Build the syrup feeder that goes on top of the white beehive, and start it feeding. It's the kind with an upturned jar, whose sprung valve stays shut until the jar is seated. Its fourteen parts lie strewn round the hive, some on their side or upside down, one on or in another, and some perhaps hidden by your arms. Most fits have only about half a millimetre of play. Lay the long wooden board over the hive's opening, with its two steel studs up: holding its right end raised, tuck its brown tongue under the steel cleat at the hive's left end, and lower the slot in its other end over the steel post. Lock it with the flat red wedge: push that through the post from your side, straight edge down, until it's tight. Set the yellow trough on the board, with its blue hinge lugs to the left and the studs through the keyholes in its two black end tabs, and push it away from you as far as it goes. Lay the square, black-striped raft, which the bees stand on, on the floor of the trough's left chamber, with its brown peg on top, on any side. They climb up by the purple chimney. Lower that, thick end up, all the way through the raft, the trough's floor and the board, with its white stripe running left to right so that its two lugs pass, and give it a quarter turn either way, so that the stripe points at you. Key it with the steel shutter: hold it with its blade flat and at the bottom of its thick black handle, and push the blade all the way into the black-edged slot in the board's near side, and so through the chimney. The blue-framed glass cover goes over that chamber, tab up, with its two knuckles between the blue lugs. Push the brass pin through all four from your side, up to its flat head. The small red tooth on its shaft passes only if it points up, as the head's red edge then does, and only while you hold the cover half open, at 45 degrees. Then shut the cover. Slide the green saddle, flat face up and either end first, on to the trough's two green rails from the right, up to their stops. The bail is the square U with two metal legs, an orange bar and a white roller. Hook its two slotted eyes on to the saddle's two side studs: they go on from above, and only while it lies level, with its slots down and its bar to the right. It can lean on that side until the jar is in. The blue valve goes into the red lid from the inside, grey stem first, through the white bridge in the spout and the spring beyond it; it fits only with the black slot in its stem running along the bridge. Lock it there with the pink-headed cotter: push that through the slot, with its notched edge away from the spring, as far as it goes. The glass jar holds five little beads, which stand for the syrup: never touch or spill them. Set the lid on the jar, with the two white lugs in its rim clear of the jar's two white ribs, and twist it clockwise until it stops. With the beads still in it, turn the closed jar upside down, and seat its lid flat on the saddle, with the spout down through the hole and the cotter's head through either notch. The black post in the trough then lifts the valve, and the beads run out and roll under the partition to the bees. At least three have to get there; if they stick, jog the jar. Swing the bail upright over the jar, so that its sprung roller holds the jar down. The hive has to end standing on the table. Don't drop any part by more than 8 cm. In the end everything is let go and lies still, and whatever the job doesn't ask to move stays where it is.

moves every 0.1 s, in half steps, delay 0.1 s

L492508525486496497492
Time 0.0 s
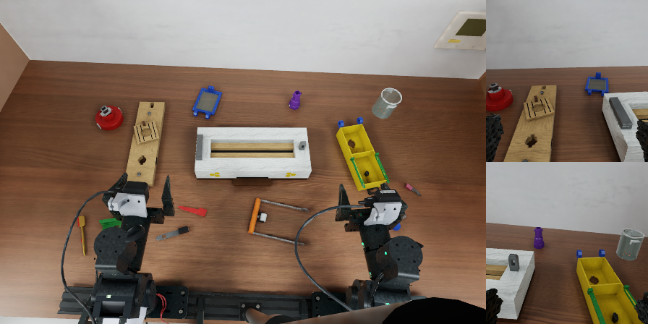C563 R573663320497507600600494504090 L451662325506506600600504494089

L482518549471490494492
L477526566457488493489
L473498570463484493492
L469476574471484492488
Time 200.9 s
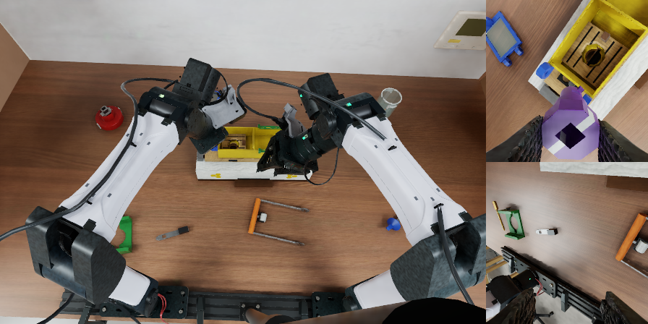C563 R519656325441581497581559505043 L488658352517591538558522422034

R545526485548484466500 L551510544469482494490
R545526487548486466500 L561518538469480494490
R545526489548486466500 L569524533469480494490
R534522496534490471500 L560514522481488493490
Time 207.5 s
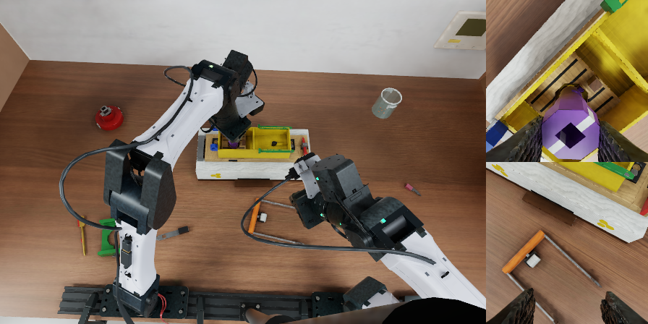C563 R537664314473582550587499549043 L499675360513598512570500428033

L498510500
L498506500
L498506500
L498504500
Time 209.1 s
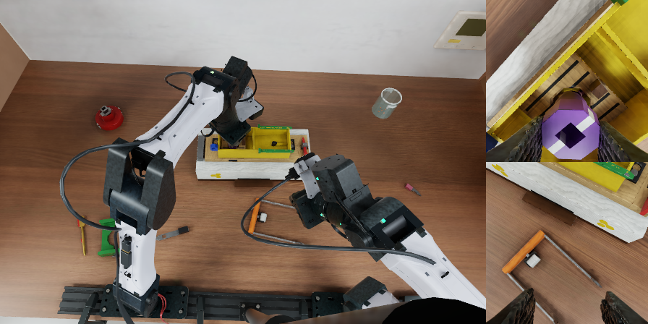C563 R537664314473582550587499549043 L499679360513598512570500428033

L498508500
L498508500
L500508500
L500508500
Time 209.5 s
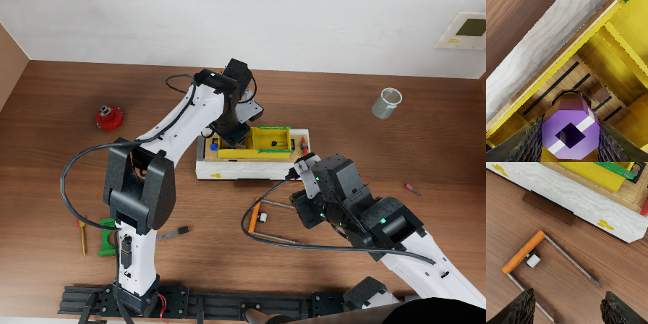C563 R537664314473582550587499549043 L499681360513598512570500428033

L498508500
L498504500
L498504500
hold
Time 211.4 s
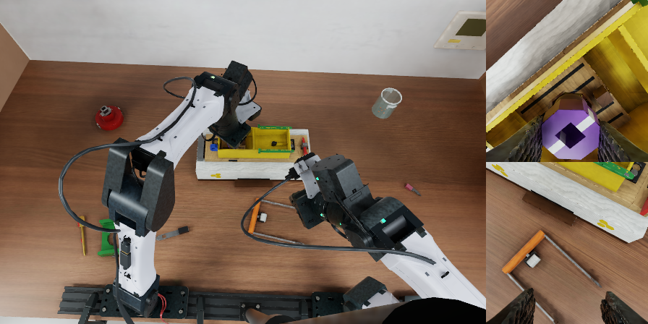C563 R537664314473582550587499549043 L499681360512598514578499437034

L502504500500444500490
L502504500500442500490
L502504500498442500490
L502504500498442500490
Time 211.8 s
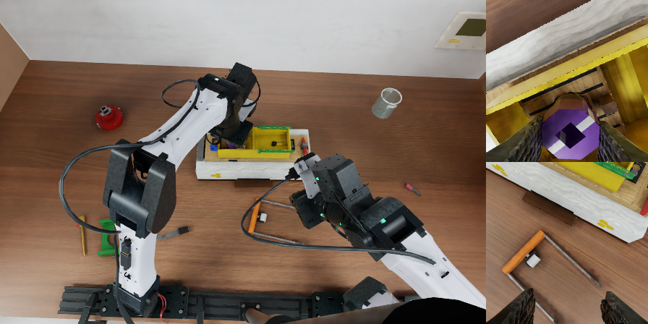C563 R537664314473582550587499549043 L499681360508598516591499459034

L502504500498442500490
L502504500498444500490
L502504502498444500490
L502504502498444500490
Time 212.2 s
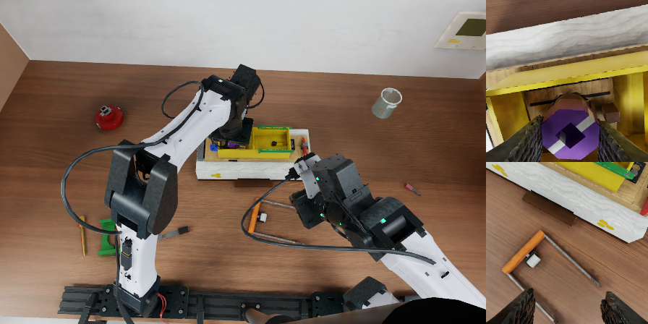C563 R537664314473582550587499549043 L499681360505598518599498484034

L502504502498442500490
L504504506498442500490
L506504506498442500490
L506504506498444502490
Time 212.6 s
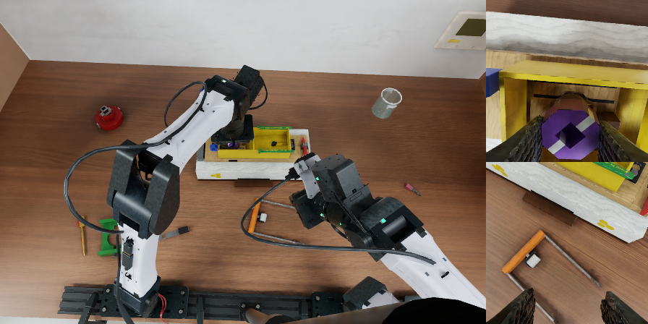C563 R537664314473582550587499549043 L499681359501598519599497510034

L506504506498444502490
L506504506498444502490
L506504506498444500490
L506504506498444500490
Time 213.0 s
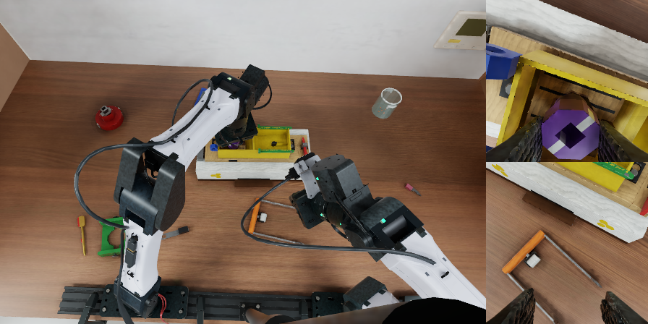C563 R537664314473582550587499549043 L499681359497598517595498532034

L506504504500444500490
L506504504500444502490
L506504504500444502490
L506504506500458502490
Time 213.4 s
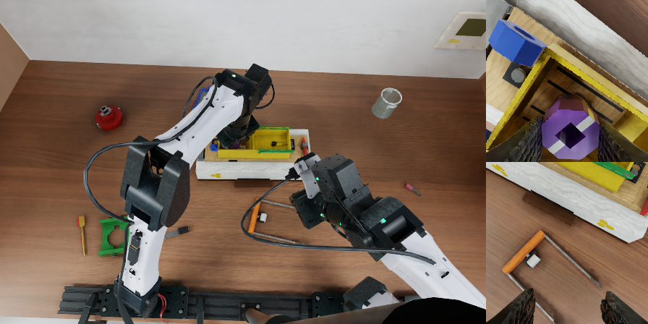C563 R537664314473582550587499549043 L499681359493599515581498558034

L506504506500472502490
L506504504500486502490
L506504504500492502490
L506506504500494504490
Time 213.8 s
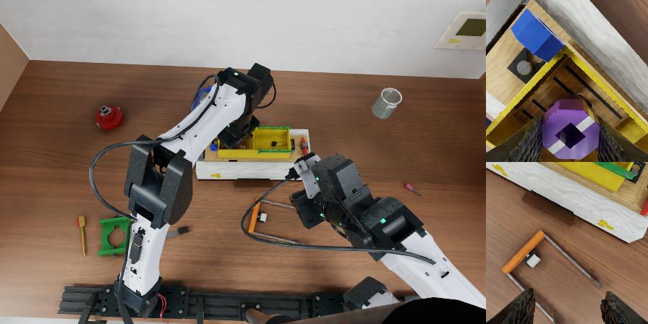C563 R537664314473582550587499549043 L499681359491599513573497568034

L506506504
L506504506
L506504504
L504502502
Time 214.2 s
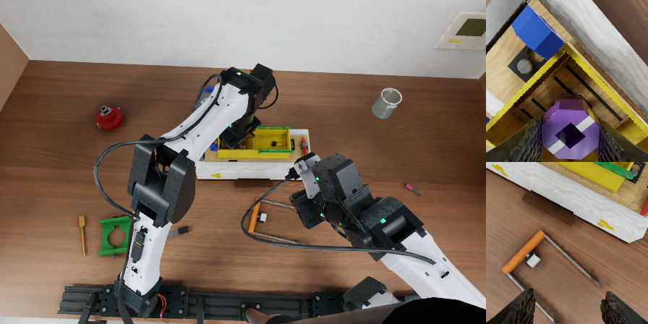C563 R537664314473582550587499549043 L499681359489599513571499570034

hold
hold
hold
hold
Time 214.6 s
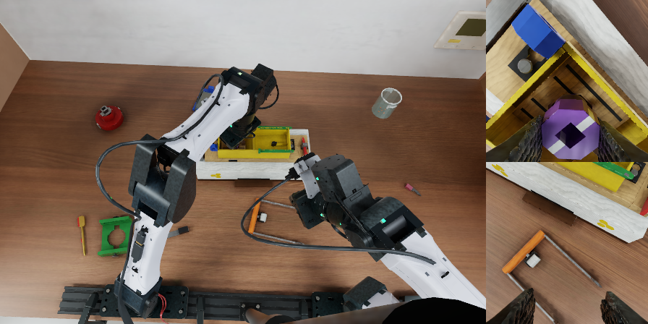C563 R537664314473582550587499549043 L499681359488599513571499570034

hold
L500500500
hold
L500498500500500500514
L500498500500500500510
L500498500500500500508
L498496500
L496496500
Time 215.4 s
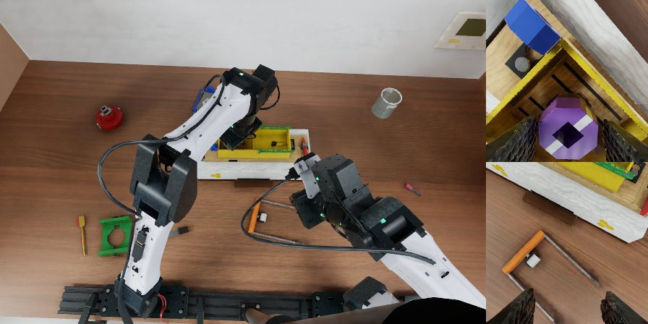C563 R537664314473582550587499549043 L499682359488599512571500570043

L496496500
R474512496500484500500 L496486500
R447524494500468498500 L496478500
R429536489498456496500 L498470502
R429548483496450494500 L498468502
R428552479496450494500 L480454505504502500500
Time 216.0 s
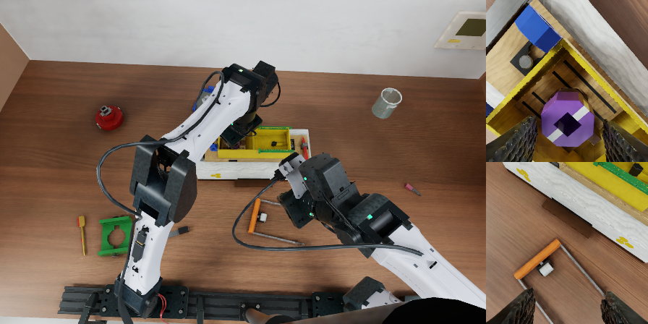C563 R530665315467581548581499558043 L499679359489599513571499570043

R430556477493448492500 L464442507506504502500
R456550477493462492500 L468452506506504502500
R464544479493466492500 L449448514512506503500
R463536481496468494500 L429440515518510505500
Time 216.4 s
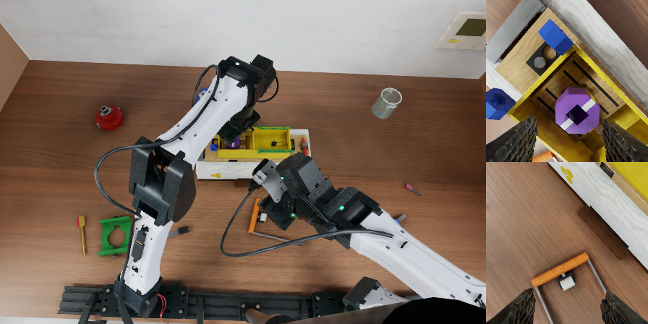C563 R518670314457582538564498577043 L497674359488599512572501569043

R457540481496466494500 L409430515521512509500
R467530484498474496500 L420442508517512509500
R467524486498472498500 L418456506515514511500
R461524487498470498500 L414470502513516513500
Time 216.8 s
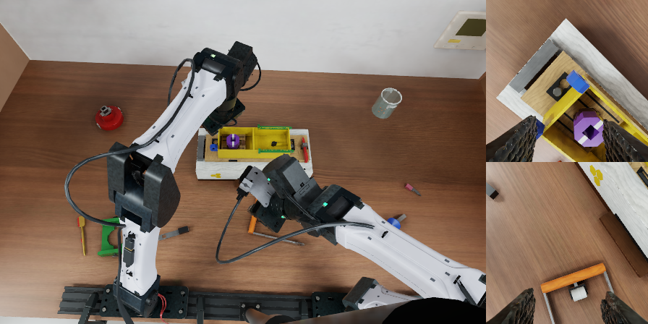C563 R512675312455584531553497585043 L488666362488597521575495566043

R453526487498466498500 L398470501513516515500
R461514491500472500500 L418468500513512513500
R459508493500472502500 L418470498513514515500
R453512493500470502500 L412476498513516515500
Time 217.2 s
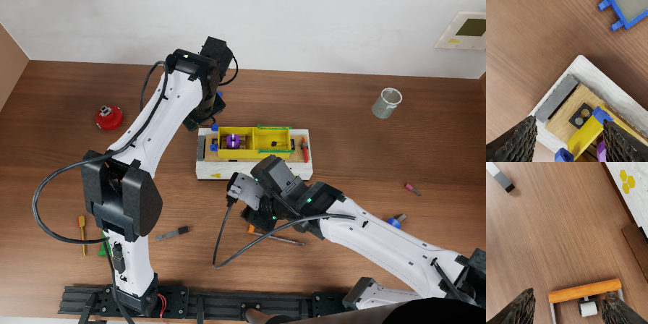C563 R507679311453585523541498591043 L476663364486595528579493562043

R445516492500466502500 L398478497513518517500
R461514489500472500500 L415478494511514515500
R461512489500472500500 L419480494511516515500
R455512491500470502500 L415488496513518515500
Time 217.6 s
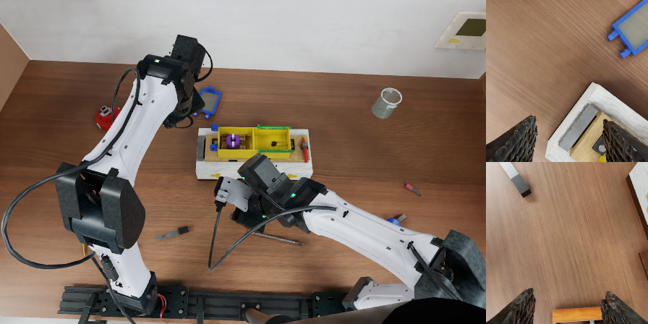C563 R501682311451586517529498596043 L465662366484592535582492557043

R447518492500466502500 L399492495513518517500
R461516491498474502500 L421492488507514514500
R461514489498472500500 L427494487507518514500
R455514489500470502500 L425500493511520513500
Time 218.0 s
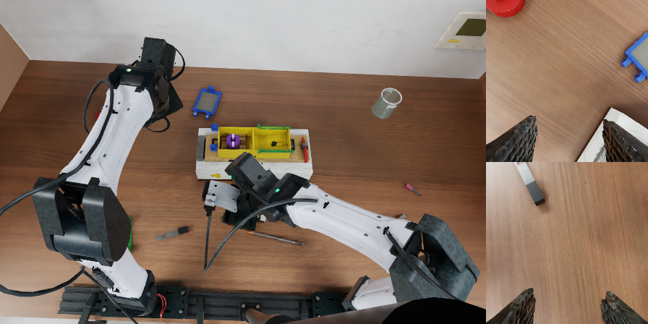C563 R494685310450586510515498599043 L451661368481588544586493551043

R449520488500466500500 L411504492511520513500
R465518487498472500500 L433502485505516512500
R463516489498472500500 L437506487505518510500
R459516489498470500500 L433510493511520509500
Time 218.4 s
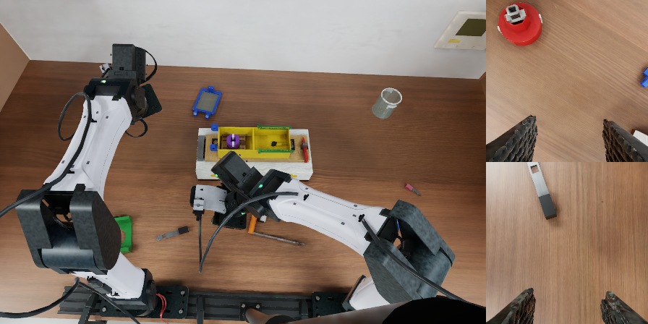C563 R488688310450586504502497600043 L439661370479584550589494546043

R453522485498466500500 L419516492513522511500
R467520484496472500500 L441514484507518510500
R467520484496472498500 L447518486505520510500
R461520485496468498500 L443520492509522509500
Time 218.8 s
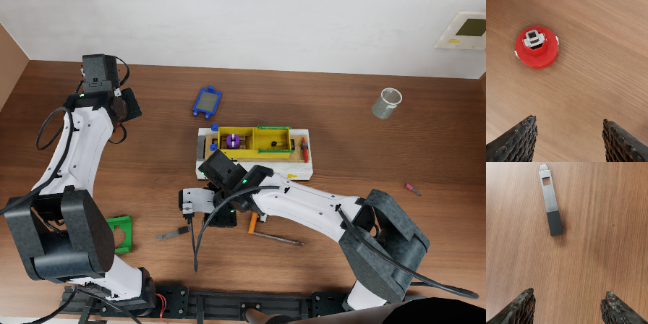C563 R482690309450587498490497599043 L427664371479580556591495541043

R453524483496466500500 L431524491511520509500
R467522482496472500500 L449522486507518508500
R477522484496480500500 L463524487504518506500
R483522485496486500500 L473526490504518506500
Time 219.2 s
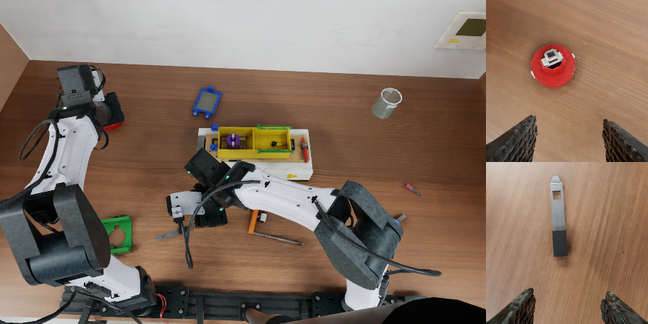C563 R475693309452587490476498597043 L416667373479575563594497534043

R485524487496490500500 L471530488502514504500
R487522487496492500500 L475534488500512504500
R487518491496494502500 L481534489498512502500
R487514491496496502500 L485538487496510502500
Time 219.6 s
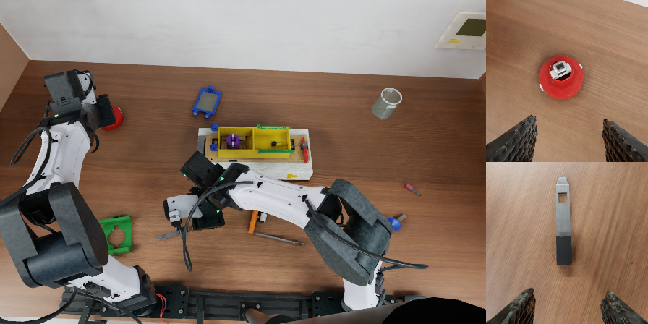C563 R473696307453588488472498596043 L411668374480571568595498530043

R487514491 L487536487498508500500
R489514491 L487534487498508500500
R489514493 L487534487498506500500
R489514493 L487534487496506500500
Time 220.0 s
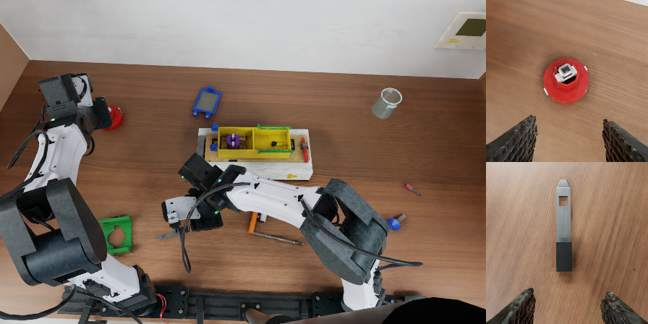C563 R472697307453587488471498596043 L408669374481569569596499527043

R491512493496496502500 L493532486496506498500
R493510492 L497528486496504498500
R495508492 L499524486
R495508492 L499524486
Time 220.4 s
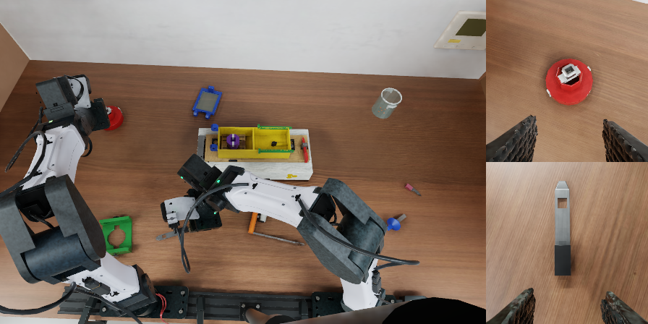C563 R472698307453587488471498596043 L407671374482569570597499526043

R497508492 L499524486
R497506492 L499524486
R498502494 L499520488
L502510494
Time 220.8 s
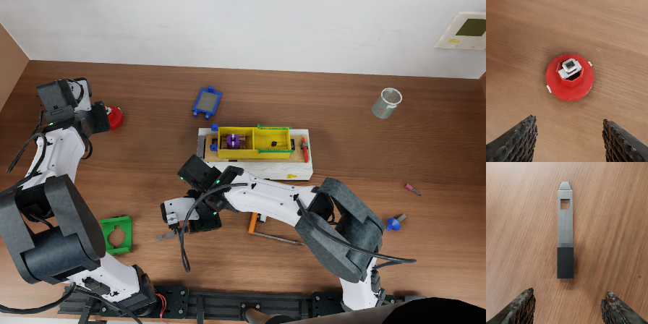C563 R471699307453587486470499596043 L407673373483570569597499525043

L502504498
L500500498
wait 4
R498508500
R494516498
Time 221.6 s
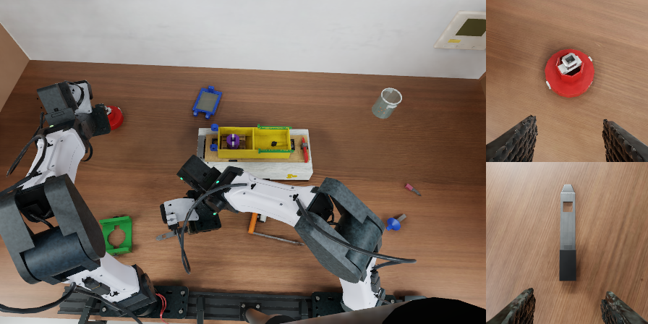C563 R471699306452587486470499595043 L407674372483571568597499525043

R492522497
R492526497498500496500
R494524496
R490522499
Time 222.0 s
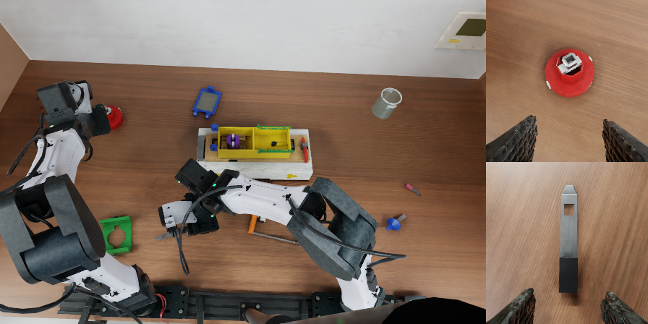C563 R470703305453587485469500595043 L407674372483571568597499525043

R490508503
R490508503
R490508505
R490510503
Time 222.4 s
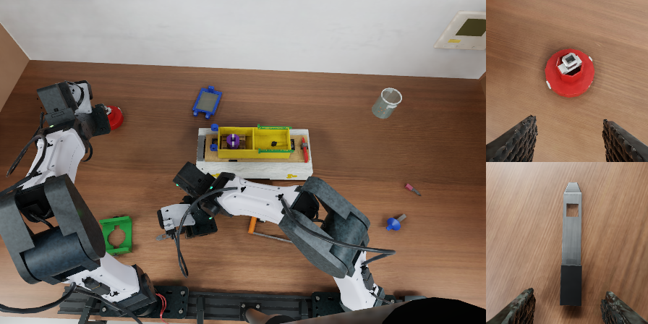C563 R468706305453587484468500595043 L407674372483571568597499525043

R492510501
R492510503
R492510503500506498500
R494508504500506498500
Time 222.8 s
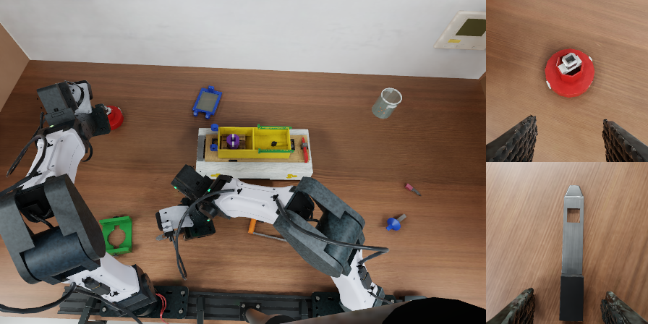C563 R467708304453587484467500594043 L407674372483571568597499525043

R496504504500506498500
R500504506500506498500
R500504504500506498500
R500506504
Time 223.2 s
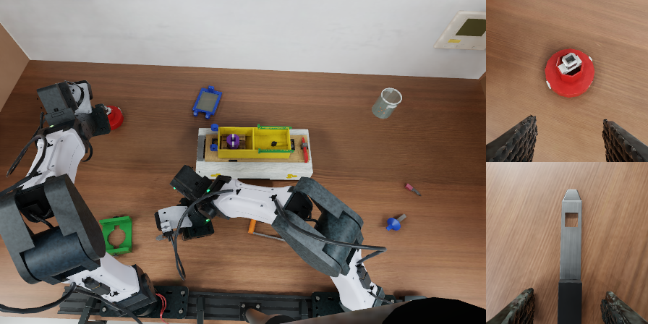C563 R466708304452586484468500595043 L407674372483571568597499525043

R502506504500504496500
R502504504
R502504504
R504504502
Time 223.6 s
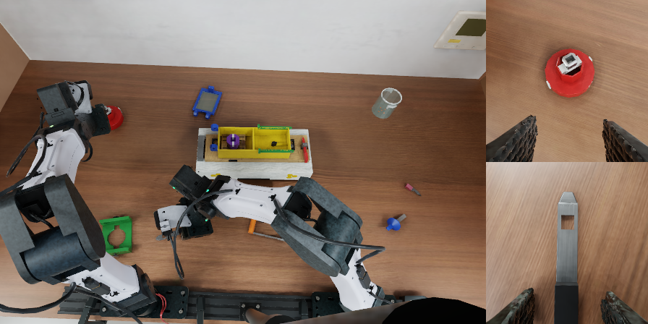C563 R466708305452586484469500595043 L407674372483571568597499525043

R504504502
R506504502
R504504502
R504504502
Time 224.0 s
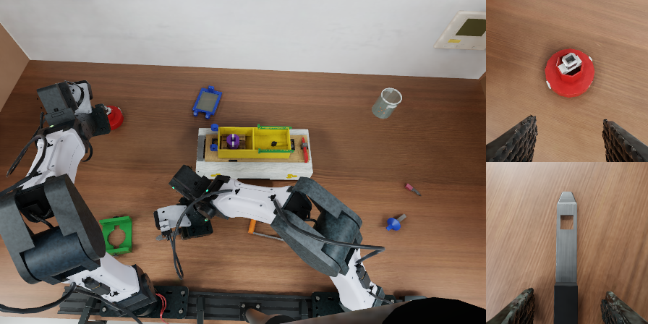C563 R466708305452587484469500595043 L407674372483571568597499525043

R504504502500502498460
R504504502500500498460
R504504504502502500481
R504504504502502500487
